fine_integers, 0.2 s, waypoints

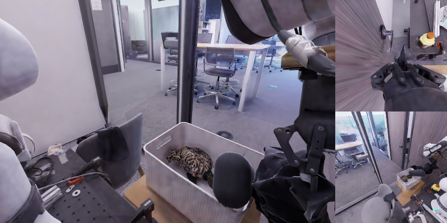R 311 -354 381, -54 -19 -82, -7 98 -18, 22. Camera 64 -299 581, 67 61 -43, 67 -74 -1
31109,-35448,38144,216,-25481,2631,2205

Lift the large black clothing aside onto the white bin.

31153,-36346,37547,-175,-25413,3051,3
